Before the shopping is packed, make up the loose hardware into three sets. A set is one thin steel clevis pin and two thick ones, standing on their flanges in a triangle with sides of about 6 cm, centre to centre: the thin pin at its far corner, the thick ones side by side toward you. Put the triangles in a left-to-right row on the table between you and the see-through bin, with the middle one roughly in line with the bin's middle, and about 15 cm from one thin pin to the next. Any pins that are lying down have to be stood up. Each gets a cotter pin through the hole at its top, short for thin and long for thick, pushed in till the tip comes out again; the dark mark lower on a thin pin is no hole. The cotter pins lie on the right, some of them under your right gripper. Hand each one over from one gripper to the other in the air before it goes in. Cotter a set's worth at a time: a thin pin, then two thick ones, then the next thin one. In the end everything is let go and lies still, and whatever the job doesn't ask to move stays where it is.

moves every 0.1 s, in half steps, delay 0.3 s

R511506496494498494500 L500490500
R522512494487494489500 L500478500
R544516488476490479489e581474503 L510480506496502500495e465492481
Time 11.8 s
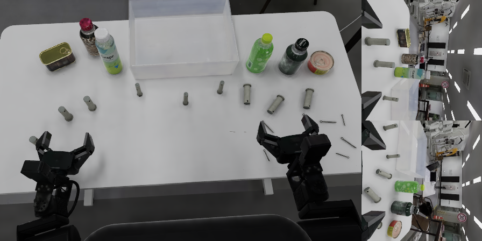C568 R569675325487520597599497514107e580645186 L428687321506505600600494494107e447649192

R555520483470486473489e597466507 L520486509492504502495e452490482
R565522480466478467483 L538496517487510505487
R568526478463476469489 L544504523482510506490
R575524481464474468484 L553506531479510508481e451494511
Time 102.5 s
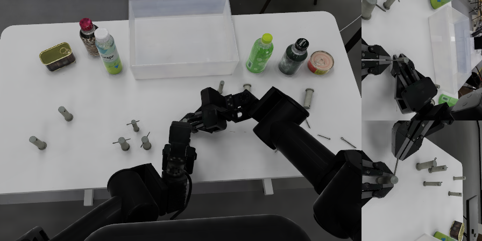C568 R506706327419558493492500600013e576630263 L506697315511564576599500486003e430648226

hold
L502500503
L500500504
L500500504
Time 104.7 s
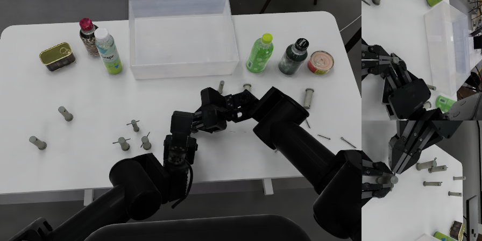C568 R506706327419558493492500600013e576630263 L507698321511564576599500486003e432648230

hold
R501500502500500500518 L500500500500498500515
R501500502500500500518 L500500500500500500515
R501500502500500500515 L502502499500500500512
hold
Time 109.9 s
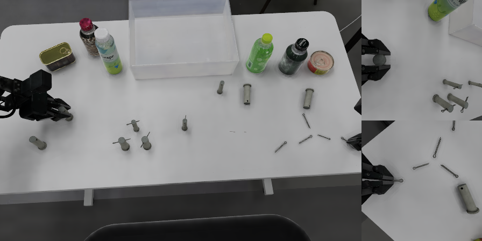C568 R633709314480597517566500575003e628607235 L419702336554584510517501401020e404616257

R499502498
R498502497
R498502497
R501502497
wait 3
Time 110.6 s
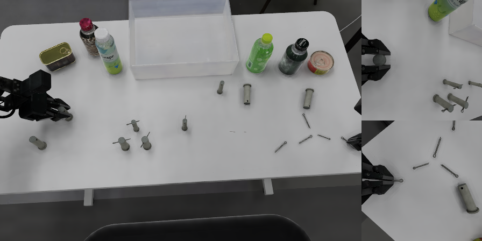C568 R633709314481597517566500575003e628607235 L418702336554584510517501401020e404616257

R499494498 L503478498
R499484498 L510454497498498501490
R499468498 L518412499500494500490
R499456503 L527384498
R490456506503498501498 L543402493501488502490
R476462507504496500498 L556432492500478504490
R468472505508490502498 L590464479499466505490
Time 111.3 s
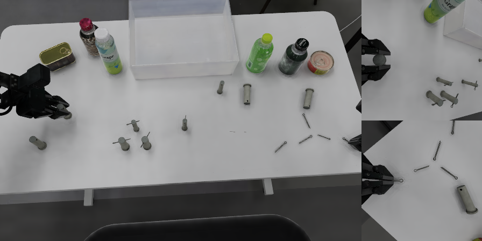C568 R633706313481597516566501575003e629604234 L421692335553584509520499402020e395611251

R464478503509484504498 L611482471499456505490
R456484501509480504498 L633490461498454504490
R445486502512478505498 L638490462498450504490e546578503
R436488498513478506498 L645490462500448500490e583620502
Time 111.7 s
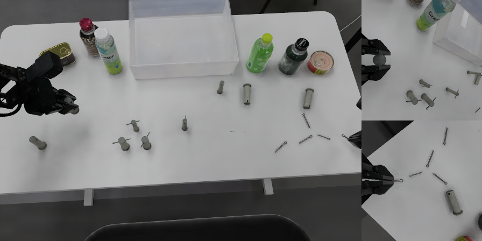C568 R628700313479596518562499578003e632600231 L434682333546587521541500409020e388606244

R432488496513476506498 L651490461501446495490
R428488496515474505498 L646492460503444493490
R428488496516474504498 L656492456505440492490e701646459
R427488495516476504498 L652494454507438491490e704618439
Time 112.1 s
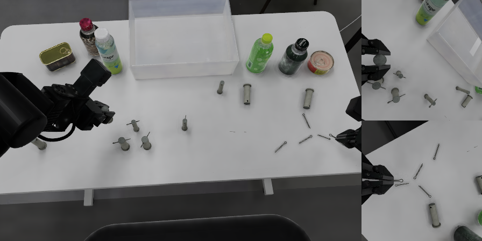C568 R619698313473594522552495585003e633598229 L455681327532588534569502428020e395618245

R425488496515476505498 L654498450507434491490e703598423
R425488496515474505498 L641514451503442489490e657570423
R426486497516476504498 L620530454502456487490e601542435
R424488497518476503498 L575556465499484491490
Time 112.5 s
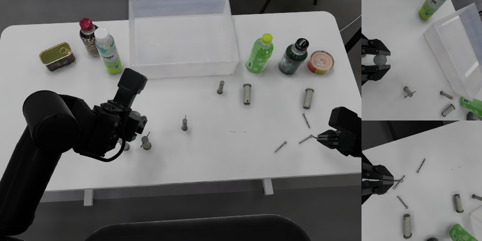C568 R602696313465590527535485593003e634597227 L479681322518586548590505457020e423641239

R423488495518476503498 L530566487502494499490
R423488495516476504498 L518570491
R424486497517476506498 L519566493500498500490e476496507
R424486497519476505498 L510546497e473492514
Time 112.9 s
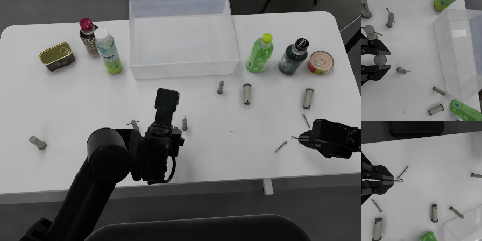C568 R588694312458585531519474595003e634598226 L497689316510584554598501481020e440649229

R424488497518478503498e492524498 L504528502
R421486496519478505498e489528497 L502508508
R422484498520478507498 L500502507
R426484497521478504498 L499498505502500499515
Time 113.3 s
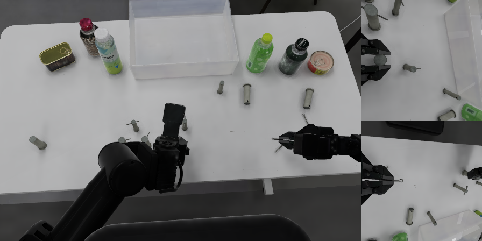C568 R573692311451580534504463593003e633600227 L500701314509584553598501482020e437649228

R425484498521478504498 L498498504500500500515e480492517
R422484498521478504498 L498498504500500500513e479492519
R425484498521480504498 L496496509
R424484497523480503498 L499476498
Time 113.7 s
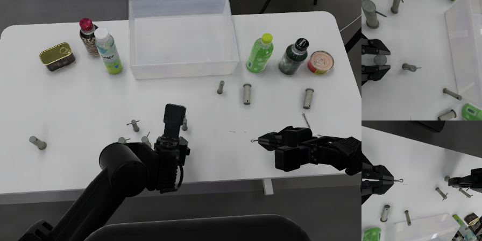C568 R558690311444574537491450586003e630606227 L501702314509584554598500482025e437649229

R424484497523480503498 L501460486
R422484498523480503498 L498444469
R423484499523480503498 L492436458e471496487
R424484497523480503498 L491454466501512486500e443488490
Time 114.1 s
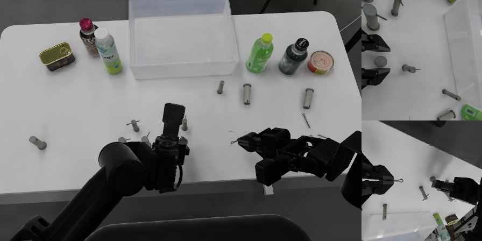C568 R544688310437567539480437575003e627611229 L500700314509584554598501483033e434648230

R425484498523482503498 L494476478502522476500
R426484497523482503498 L484486477500526469493
R429484498523482503498 L487484475501532462493
R439488499520486502498e474530506 L481486472501532462490
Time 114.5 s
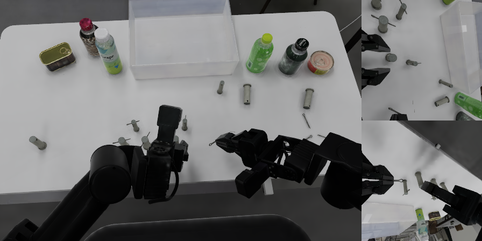C568 R528686309431560540471426561003e623617232 L500690308518582554597494476033e428647227

R446488499518488503498e475528505 L478488471500532465494
R461490500513492502498 L483490471500532465492
R473492502510494501498 L482490474501530467495
R475492501510494501498 L483496480499522475495
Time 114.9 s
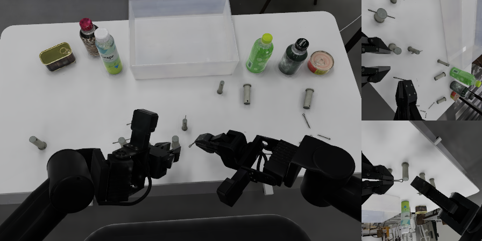C568 R515683308426553541466417545003e618622234 L500686302552572546583468455024e410640223

R475494501510494501498 L486500485499516482500
R485494502505496501498 L493500492499506491500
R495496503 L495502499
R500496504
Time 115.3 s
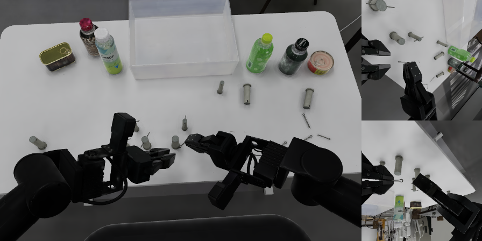C568 R509682308423549541465414537003e615625235 L498683297575557533563452439017e400632220

R499496503
R499496503
R499496503
hold
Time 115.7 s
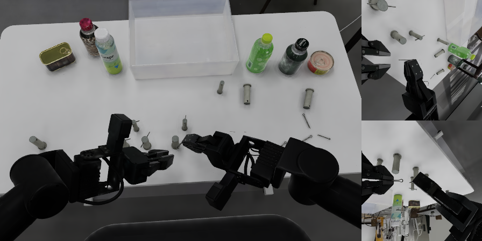C568 R508682308423549541465414536003e614626236 L497684297576556532562451438017e399632220

hold
hold
hold
L511502510500502500500
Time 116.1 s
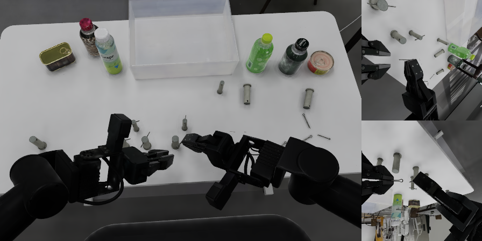C568 R508682308423548541465413536003e614626236 L497684297577556532562451439017e399631220

L521502520
L523502523
L521502520
L515504514
L511504510
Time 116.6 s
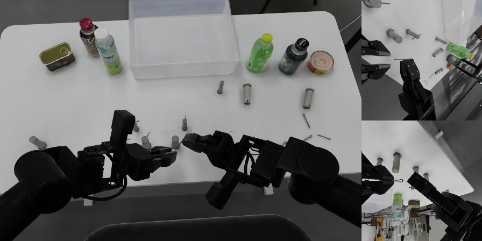C568 R508682308423548541465413536003e614626236 L499683299577555532561450438017e400633223

L505504504500502500483
L500504500500502500483
L499504498498502501491
L502502496
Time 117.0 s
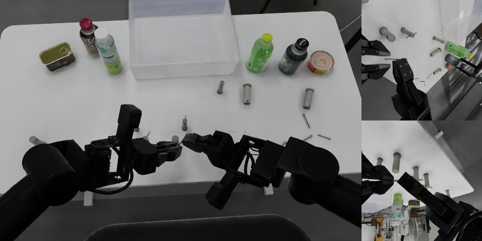C568 R508682308423548541465413536003e614626236 L502683302577555532561450438013e403634225

L502502496
L501502495
R500500500500500500520 L501502495
R500500500500500500520 L502502496
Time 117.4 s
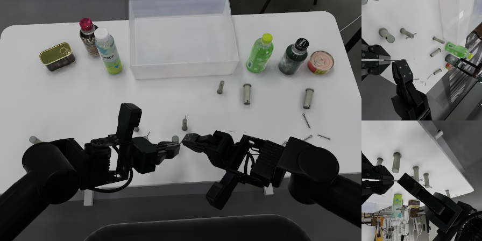C568 R508682308423548541465413536003e614625236 L502683303577555531561451438003e403634226

R500500500500500500516 L501502497
R500500500500500500505
hold
hold
